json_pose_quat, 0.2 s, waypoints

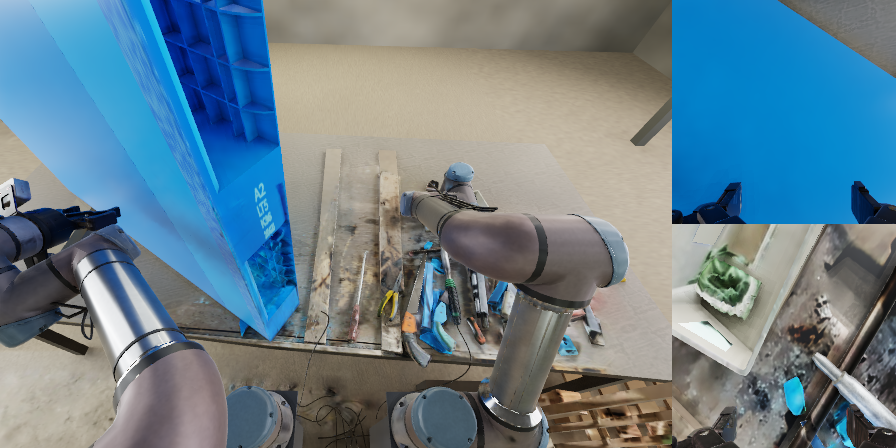R 625 -358 89, 2 -1 -100, -77 -63 -1, 88. L 382 579 465, 83 -1 -56, 2 100 0, 87. Camera -63 33 990, 62 -1 -78, 1 -100 2
{"right": {"position": [0.625, -0.358, 0.089], "rotation": [0.000, 0.904, -0.427, 0.011], "gripper": 0.088}, "left": {"position": [0.382, 0.579, 0.465], "rotation": [0.469, 0.008, 0.883, -0.003], "gripper": 0.087}}

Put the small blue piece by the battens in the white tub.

{"right": {"position": [0.626, -0.368, 0.060], "rotation": [0.002, 0.926, -0.378, 0.001]}}
